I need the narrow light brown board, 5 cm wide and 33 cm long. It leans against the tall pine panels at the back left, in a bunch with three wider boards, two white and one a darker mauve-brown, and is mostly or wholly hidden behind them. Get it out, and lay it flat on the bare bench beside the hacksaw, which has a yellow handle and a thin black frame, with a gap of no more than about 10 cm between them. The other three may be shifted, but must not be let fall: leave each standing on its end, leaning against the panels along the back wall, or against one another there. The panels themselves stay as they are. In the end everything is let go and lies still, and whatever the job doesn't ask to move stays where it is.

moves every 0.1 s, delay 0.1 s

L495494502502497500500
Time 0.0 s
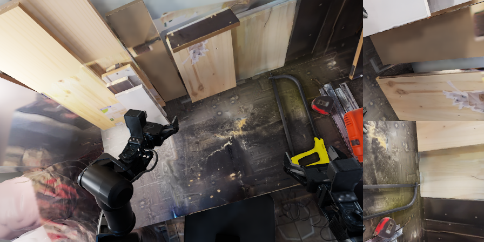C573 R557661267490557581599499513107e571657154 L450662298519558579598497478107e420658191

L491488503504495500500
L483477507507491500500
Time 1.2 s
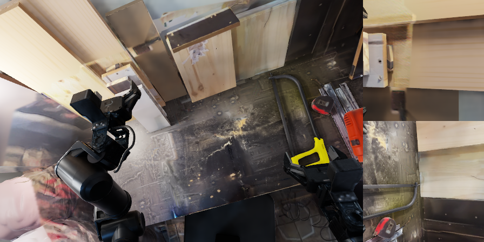C573 R557661267490557581599499513107e571657154 L420625316475532591597500526107e422654209

L494490505
L500499501
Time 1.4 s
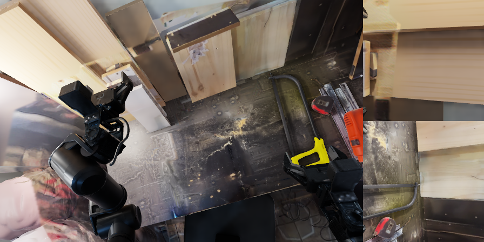C573 R557661267490557581599499513107e571657154 L419622317474531591596500527107e421652212

hold
hold
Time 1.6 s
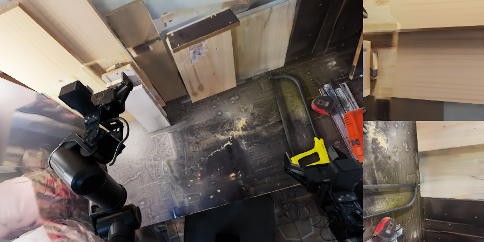C573 R557661267490557581599499513107e571657154 L419622317474531591596500527107e421652212

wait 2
L499505512501500500461
L498509521502500500461
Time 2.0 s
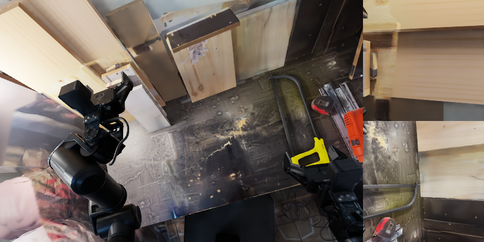C573 R557661267490557581599499513107e571657154 L418622319474530592596499527099e419652212

L498512519500500501469
L499511514499500501489e486495499
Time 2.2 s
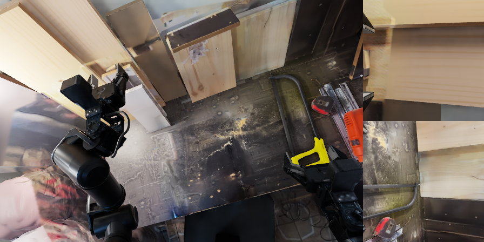C573 R557661267490557581599499513107e571657154 L418624323474529592596499527069e417651212

L499509512e487495499
L498508511
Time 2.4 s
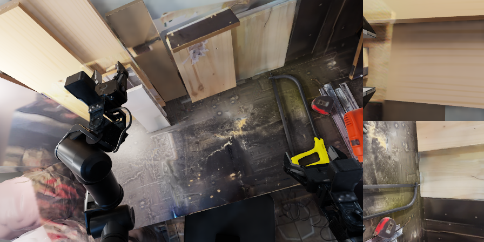C573 R557661267490557581599499513107e571657154 L418626326474530592596500527068e415650212

L499507509
L499505507501501500500
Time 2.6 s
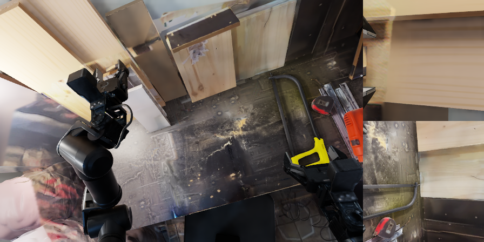C573 R557661267490557581599499513107e571657154 L418627328474530592596500527068e414650212

L499503505
L499505503
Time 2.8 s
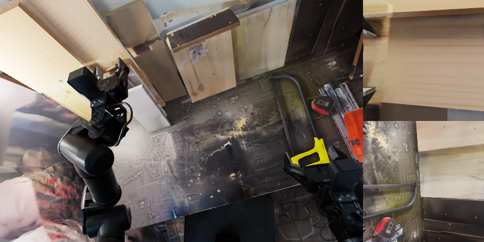C573 R557661267490557581599499513107e571657154 L417627329475528593596499526068e413649212

L499507503
L499508504
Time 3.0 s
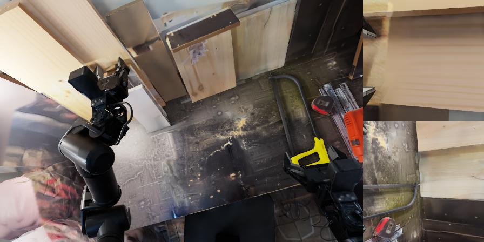C573 R557661267490557581599499513107e571657154 L417628330475528593596499526068e413649212

L499507503
L500505501
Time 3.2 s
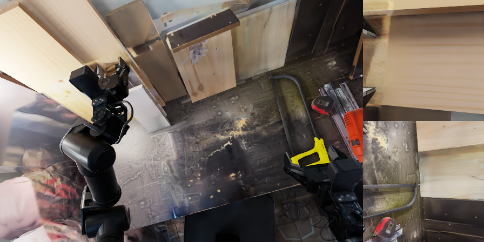C573 R557661267490557581599499513107e571657154 L417629331475529593596499526068e413649212

L499503500
L500502499
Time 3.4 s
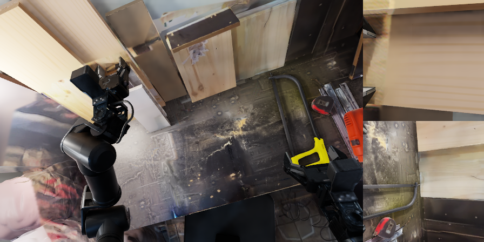C573 R557661267490557581599499513107e571657154 L417629331475528593597499526068e413649212

L500502499
L500502499
L500502499
hold
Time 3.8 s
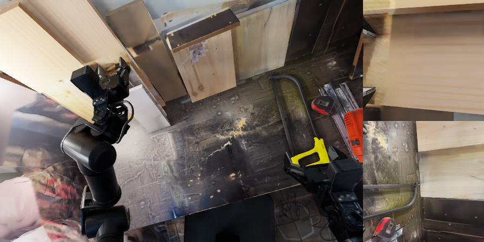C573 R557661267490557581599499513107e571657154 L417630331475529592597499526068e413649212

hold
hold
L500500499500499500460
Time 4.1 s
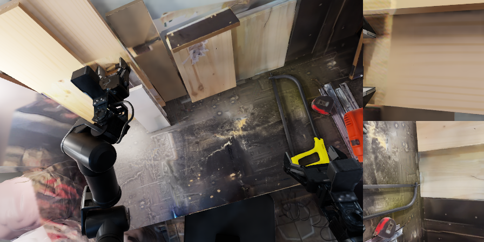C573 R557661267490557581599499513107e571657154 L417630331475529592596499526068e413649212

L500499498500500500460
L501500498500500500460
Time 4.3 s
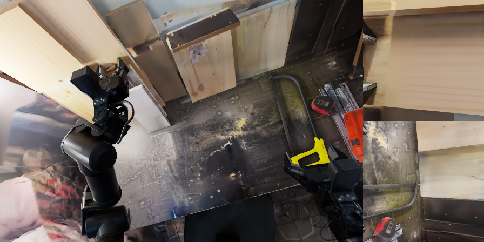C573 R557661267490557581599499513107e571657154 L417630330475529592596500527052e413649211

L500500499500500500460
L500494501500500500460
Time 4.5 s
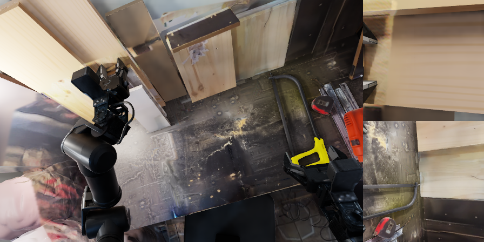C573 R557661267490557581599499513107e571657154 L417630330475529592596500527052e413649211

L499488502500500500460
L498473505
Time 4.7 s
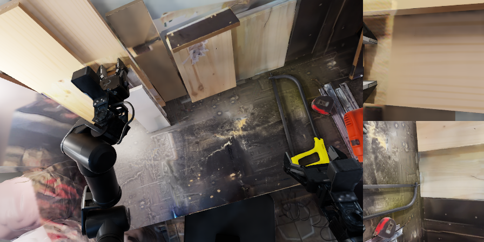C573 R557661267490557581599499513107e571657154 L417629330475530592596501526052e413649213

L497461508503500500490
L496448511505500500490
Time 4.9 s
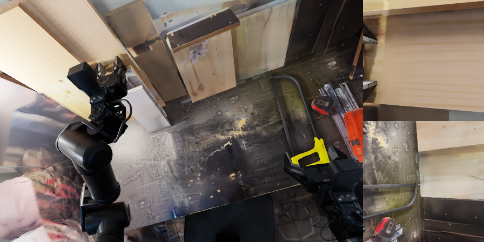C573 R557661267490557581599499513107e571657154 L417623332475529592597500526052e414647217

L496445511504499500490
L496441512504499500490
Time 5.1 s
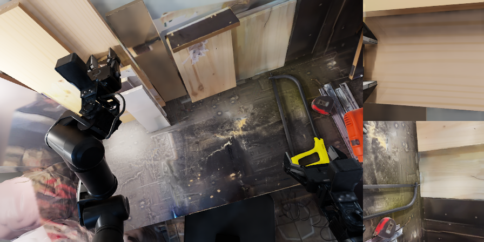C573 R557661267490557581599499513107e571657154 L416614333474528593596501527052e414643223

L497440512504500500490
L496440512503500500490e496463534
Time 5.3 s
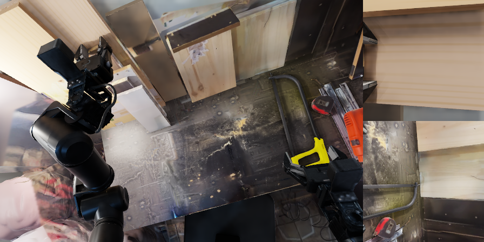C573 R557661267490557581599499513107e571657154 L416603336474526593596501526052e415637230

L496439511e493458532
L494439511
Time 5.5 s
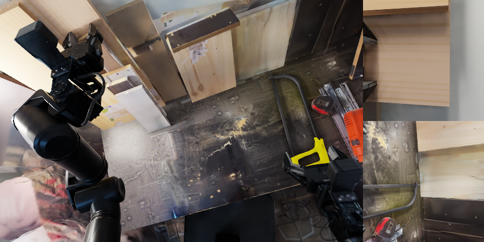C573 R557661267490557581599499513107e571657154 L416593338475526593597501526052e415629237

L495438512
L496438511
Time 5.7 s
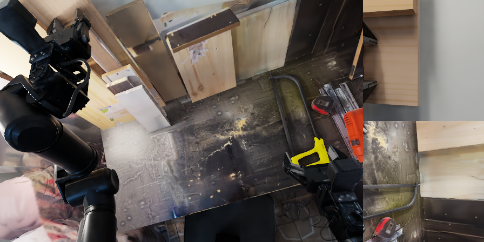C573 R557661267490557581599499513107e571657154 L415582340474526593596501526052e415621242

L497438511e493449519
L498438510e489446514
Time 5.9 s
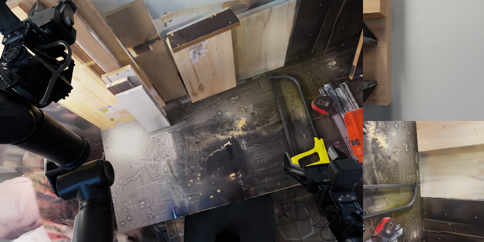C573 R557661267490557581599499513107e571657154 L415571343475525593597500526034e415611247

L494442510502499500466
L500500500500500500482
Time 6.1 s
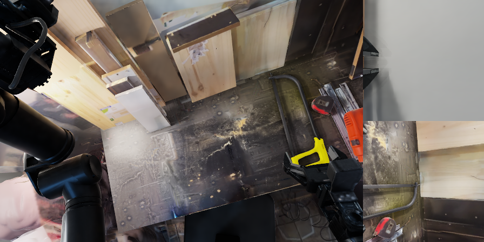C573 R557661267490557581599499513107e571657154 L413560345474525593596500527006e413603249

L500500500500500500494
L498502504
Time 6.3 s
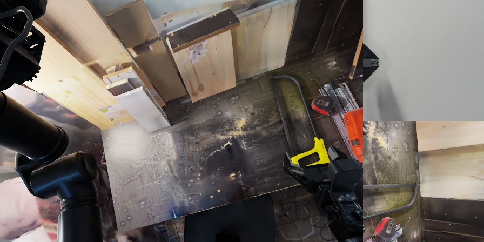C573 R557661267490557581599499513107e571657154 L414564345474526593596501526000e413601249

L499487501
L500496500
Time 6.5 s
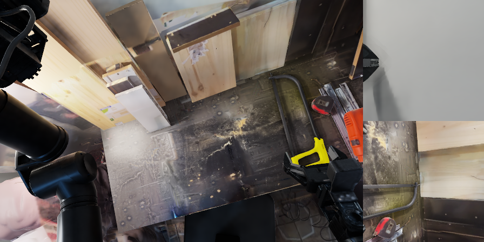C573 R557661267490557581599499513107e571657154 L413560345474525593596500527000e413601249

hold
hold
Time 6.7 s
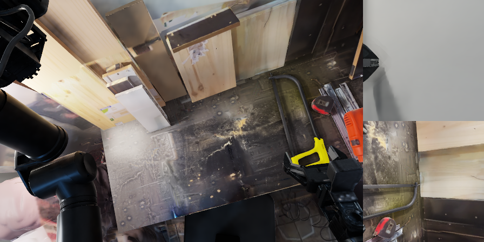C573 R557661267490557581599499513107e571657154 L413560345474525593596500527000e413601249

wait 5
L502502493500500500540
L504505487500500500540
L506515482500500500540
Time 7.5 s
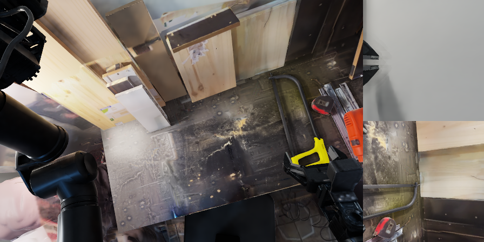C573 R557661267490557581599499513107e571657154 L414560342474524593596500527028e414602249

L506524479500500500539e492526489
L505533485499501499527e483529483
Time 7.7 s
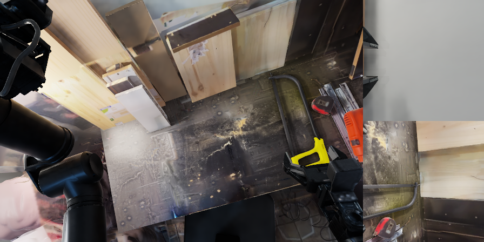C573 R557661267490557581599499513107e571657154 L416564338475524594597499526052e413607248

L499539492498500500515
L501541494
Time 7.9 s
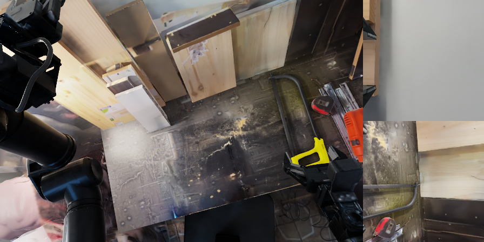C573 R557661267490557581599499513107e571657154 L416571336475525594597499526066e411613244

L502539493
L501539493e480524475
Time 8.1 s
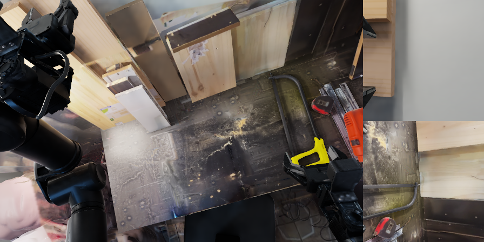C573 R557661267490557581599499513107e571657154 L417578335475525594597499526067e409618241

L500540493498500500500e479521473
L501542492497500502500
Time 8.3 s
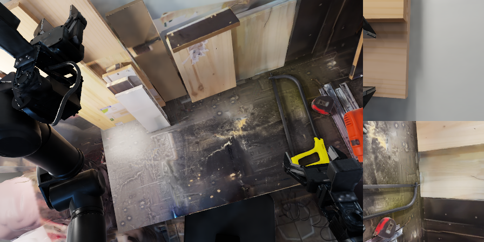C573 R557661267490557581599499513107e571657154 L416585334475525593596499526067e406623236

L503540493
L502540493
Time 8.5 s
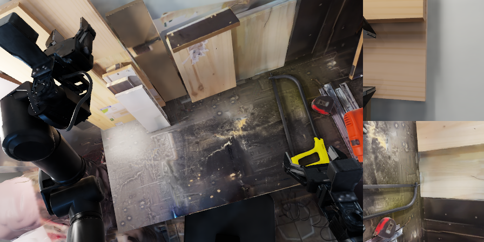C573 R557661267490557581599499513107e571657154 L417592333475526593597500526067e404627232

L501540492498500500500
L501540492
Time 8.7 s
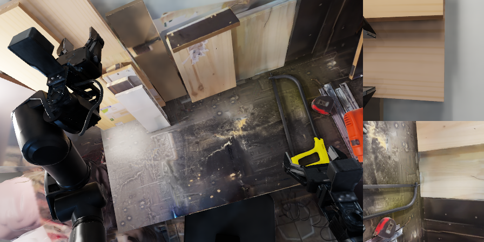C573 R557661267490557581599499513107e571657154 L417599331475526593597500526067e403632227

L502539492
L502540492498500500500
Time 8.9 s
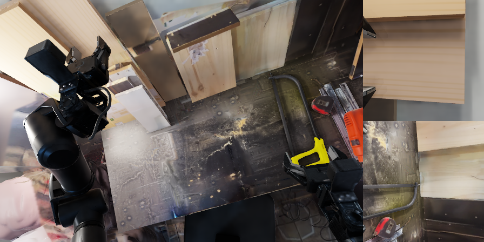C573 R557661267490557581599499513107e571657154 L417606330475526593596500526067e402636222

L502539492
L502525494
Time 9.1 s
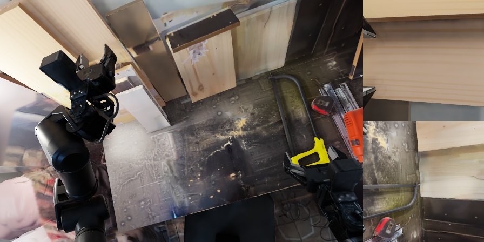C573 R557661267490557581599499513107e571657154 L417613329475527593596499527067e402639218

L502523495
L501522497
